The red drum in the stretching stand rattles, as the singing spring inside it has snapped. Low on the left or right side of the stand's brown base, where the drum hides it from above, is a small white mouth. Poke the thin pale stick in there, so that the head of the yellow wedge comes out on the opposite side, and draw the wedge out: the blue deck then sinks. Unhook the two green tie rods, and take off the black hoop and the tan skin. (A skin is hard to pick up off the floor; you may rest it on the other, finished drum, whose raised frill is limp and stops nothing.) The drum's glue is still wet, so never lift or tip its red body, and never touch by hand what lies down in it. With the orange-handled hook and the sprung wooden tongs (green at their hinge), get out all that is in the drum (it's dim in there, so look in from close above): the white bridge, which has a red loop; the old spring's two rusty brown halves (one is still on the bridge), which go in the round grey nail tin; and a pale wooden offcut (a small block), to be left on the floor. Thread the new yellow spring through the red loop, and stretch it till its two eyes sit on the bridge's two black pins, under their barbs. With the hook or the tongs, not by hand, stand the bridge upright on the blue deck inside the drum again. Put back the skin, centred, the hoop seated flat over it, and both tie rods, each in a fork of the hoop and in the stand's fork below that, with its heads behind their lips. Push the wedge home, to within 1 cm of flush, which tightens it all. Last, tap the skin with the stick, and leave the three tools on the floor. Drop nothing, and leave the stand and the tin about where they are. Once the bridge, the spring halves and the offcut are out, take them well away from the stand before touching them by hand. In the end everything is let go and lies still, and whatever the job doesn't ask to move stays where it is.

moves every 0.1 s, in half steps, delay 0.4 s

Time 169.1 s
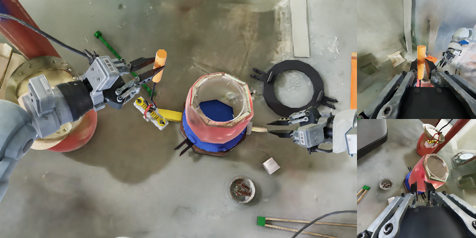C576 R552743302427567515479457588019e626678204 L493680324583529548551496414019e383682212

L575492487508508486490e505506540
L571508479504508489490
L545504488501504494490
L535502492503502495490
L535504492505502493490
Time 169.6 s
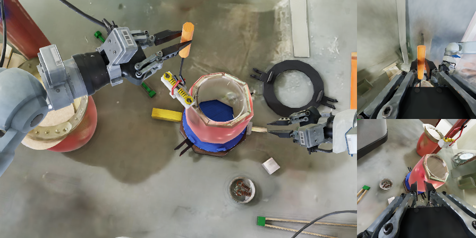C576 R552743302427567515479457588019e626678204 L507666327589517541542498409019e380680231

L538504487503504493490
L529504493501502496490e514514512
L523500494
L519502495501502496490
L517500495
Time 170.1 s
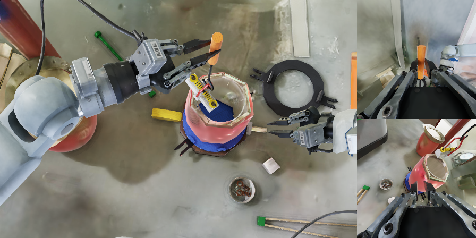C576 R552743302427567515479457588019e626678204 L519667324592511539539498408019e384685235

L516502497
L514500498502500498490
L515500495
L512500498
L506498499
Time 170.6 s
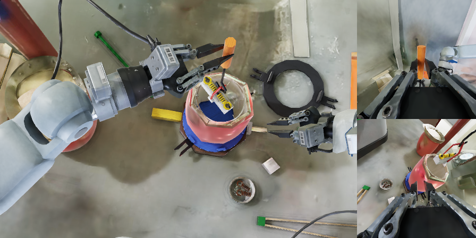C576 R552743302427567515479457588019e626678204 L524668322592508537538498407019e387688237

hold
hold
hold
hold
hold
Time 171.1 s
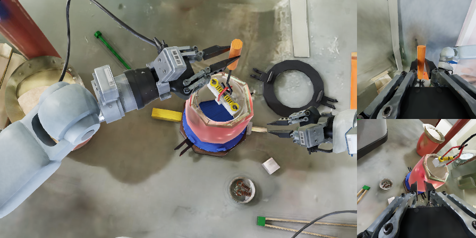C576 R552743302427567515479457588019e626678204 L526669322593507537538498407019e389690238

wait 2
L500526500
L500554500
L502580498
L502584500496502503490
L502584500
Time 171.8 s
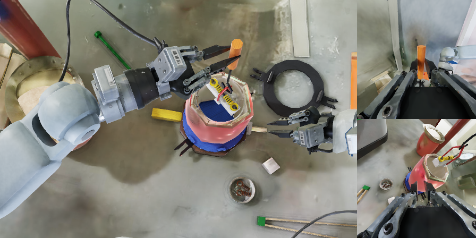C576 R552743302427567515479457588019e626678204 L526669322592506538538499407019e389690237

L500560502
L502562498
L502568498
L502586498496500503490
L500562500
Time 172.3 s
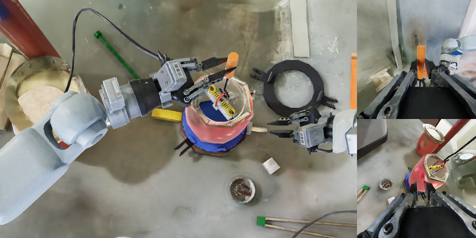C576 R552743302427567515479457588019e626678204 L527685322593507537537499407019e389691233

L502560500
L502568500498500502490
L502584498
L500560498e516516487
L502562498e520516486
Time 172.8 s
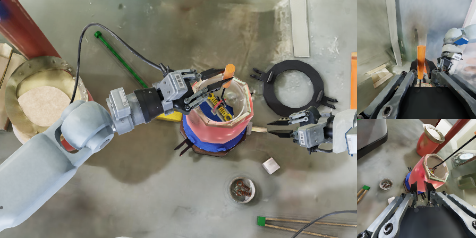C576 R552743302427567515479457588019e626678204 L527699323593508537537499407019e391693231

L500568500
L500574498
L500566498496500503490
L500560498
L500554500
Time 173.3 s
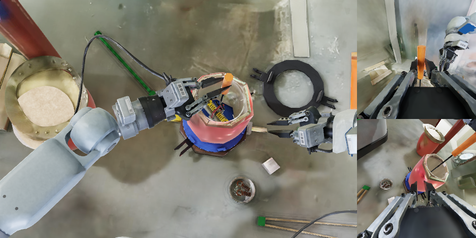C576 R552743302427567515479457588019e626678204 L528714323593508537537500407019e395697229

L500550500
L501544496
L503540491
L513528479
L519516470
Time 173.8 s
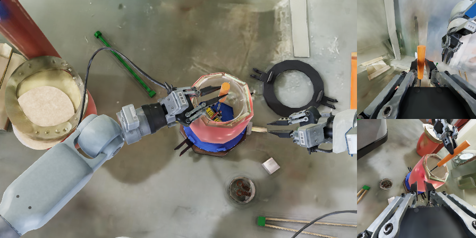C576 R552743302427567515479457588019e626678204 L528729323592510537537499407019e399700228

L520496466
L519480468
L511434482
L502398489
L494372501e475482494
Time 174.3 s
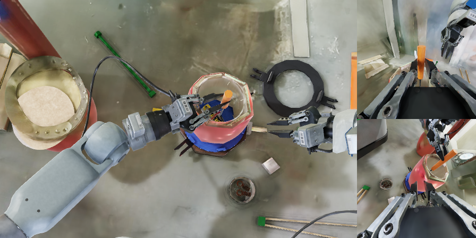C576 R552743302427567515479457588019e626678204 L531734320592510537538499407019e401701227

L492372499503500495490e479484496
L488372502
L487376504
L487372506503502495490
L487372506505502495490
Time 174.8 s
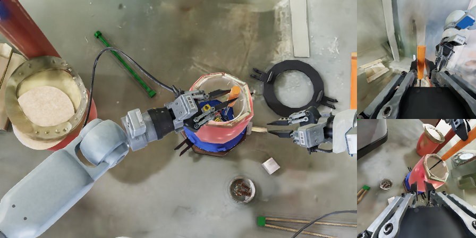C576 R552743302427567515479457588019e626678204 L532714317592510537538498407019e397698226

L491424504
L496470501e502502500
Le505506493
L500504498
L500506498
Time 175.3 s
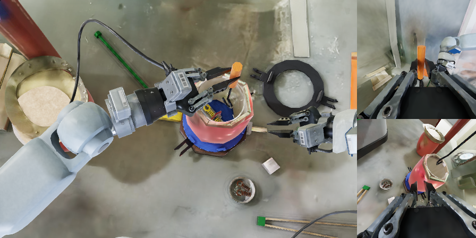C576 R552743302427567515479457588019e626678204 L529685319593507537537498407019e392695229

L500504498
L500504498
L500504498
L500504498
L500504498
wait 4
L472504491496502511490
L444506480493506519490
L429498476496508523490
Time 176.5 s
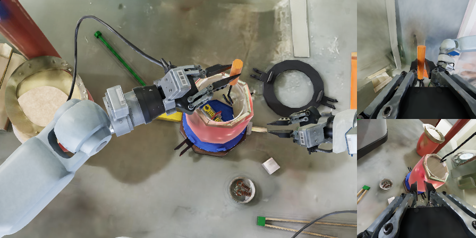C576 R552743302427567515479457588019e626678204 L529683319593507537537499407019e392694229

L455498486499506514490
L459508485499506514490
L447524479493508519490
L440526480494508523490
L449538485495508519490
L455550486495510517490
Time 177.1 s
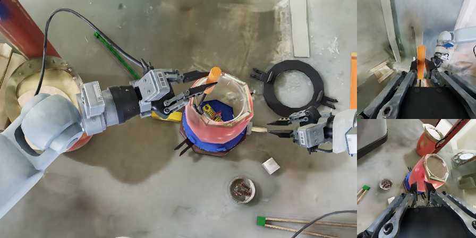C576 R552743302427567515479457588019e626678204 L517685315593521531532500405019e381682228

L455562488493508518490
L471540495496504511490
R490498512504502497500 L472542493496506511490
R480498526508502497500 L468554490496508513490
R471494534511500496500 L460566491495508515490
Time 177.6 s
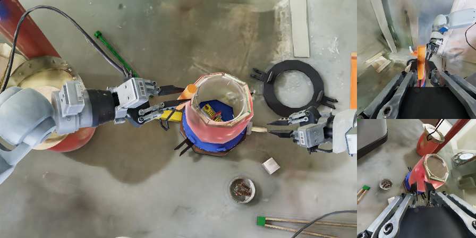C576 R552743302427567515479457588019e626679204 L505695309590538522524499403019e373669227

R480496524508500497500 L472548491496506511490
R480494524508502497500 L472548493496506511490
R477496529509502494500 L469558487494508513490
R469494532509500496500 L461566489495508517490
R478494522508500499500 L473544495496506511490
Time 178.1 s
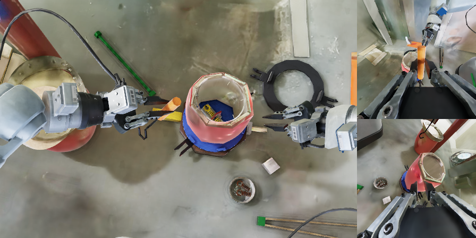C576 R549742307429568519479454586019e624681206 L497707307586548515518498402019e370662228

R480496524508502497500 L474544492496506511490
R479498528509502494500 L468556490497508515490
R469494532509500496500 L461564487495510517490
R480496522508500497500 L472544493496506511490
R480496524508502497500 L472542493498504511490
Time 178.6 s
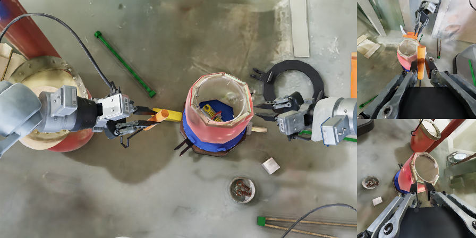C576 R544742313432569525478448583019e622684209 L490720304581558507512496401019e369659231

R477496529509502494500 L465552486497508515490
R469494534509502496500e490508524 L460562483495508517490
R478494522508500497500 L472542491498506513490
R481498522508500497500 L471542487496506513490
R477496529509502496500 L463550484497506515490
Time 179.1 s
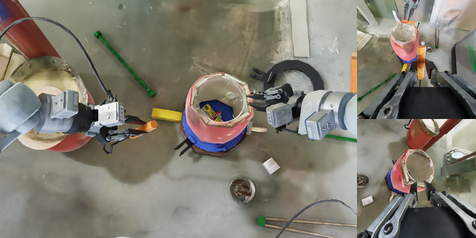C576 R539742320436570531477443579019e619687212 L482733300574568500506493400019e368657234

R471496534509502496500 L458558481495506517490
R480496522506500497500 L471540485496506513490
R480496524508500497500 L473538486498506513490
R481498530509502494500 L464548480499506516490
R471496532509502494500 L459556473498508521490
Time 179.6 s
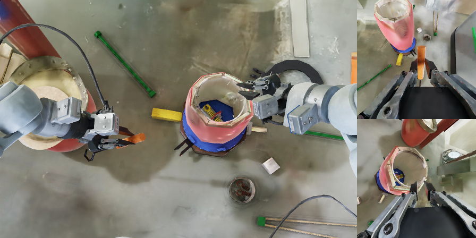C576 R534741328439570538476438575019e617689216 L473746296564577493501491400019e368658235

R480496524508502497500 L471538483497506515490e504512499
R480496524508502497500 L473536485498504513490
R479498528509502494500 L464548480499506516490
R469496532509500496500 L458556471495508519490
R480498522506500497500 L472538481496504513490
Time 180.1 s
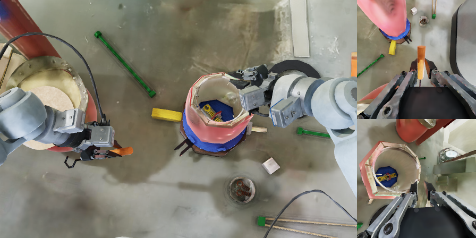C576 R529740334443569543474434571019e613692221 L464758290551585488496488401019e369658236

R484498523506502497500 L471536485499504514490
R481498530509502494500 L462546478499506518490
R471496534511502494500 L460554471497508519490
R480498524508502497500 L472538479498506513490
R490500510 L472538481498504513490
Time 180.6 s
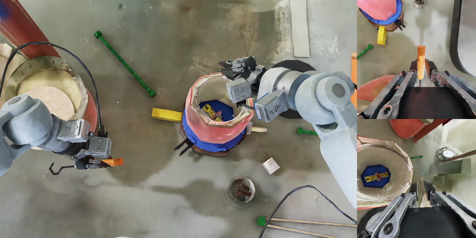C576 R524739341446568549472430566019e609695225 L456769285539591484493485401019e370661237

L462548480497506519490
L458556471496508521490
L473538483498504513490
L470536481498504513490
L460546479497506519490
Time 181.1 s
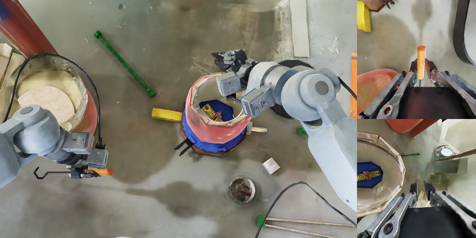C576 R520739346448567554471428562019e606696229 L446780280524595481490483402019e371664237

L458556469496508521490
L472538481499506514490
L470538481498504513490
L464548480497506517490e519534491
L456558471496506521490e525542490
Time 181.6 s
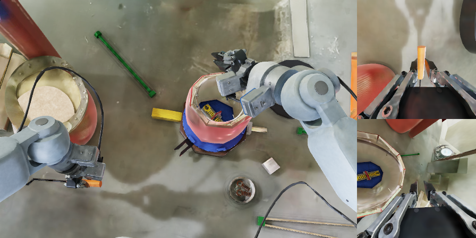C576 R520739346449567554471427562019e605696229 L437792274507597478487479403019e374670238

L476534480498502511490
L486530488499502504490
L491538495501502504490
L495544495
L496540501
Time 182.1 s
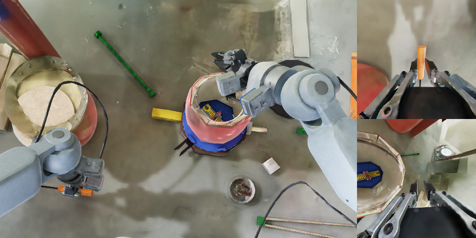C576 R520739346449567554471427562019e605696229 L429803268492597476485475404019e378677237

L495528505e516524489
L496516503e512518488
L500506500498498500516
L498502500500500500516
L499502504500500500514
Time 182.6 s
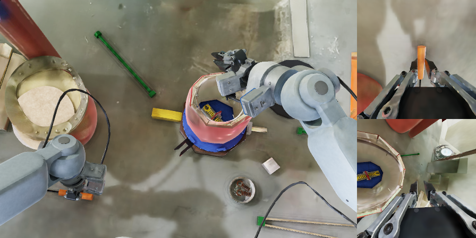C576 R520739346449567554471427562019e605696229 L427812267490597476485475404019e382682236

L499500504500500500505
hold
hold
hold
L501482504
